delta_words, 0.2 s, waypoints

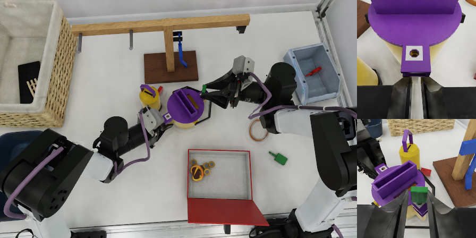R 74 682 325, -98 2 22, 22 2 98, 24. L -39 772 257, 81 23 53, 55 -1 -84, 8. Camera 811, -1 94 33, 100 1 0

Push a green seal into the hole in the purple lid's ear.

R right 1 down 11 near 1 tipaway 1 close 24 L right 1 near 1 tipaway 0 close 8
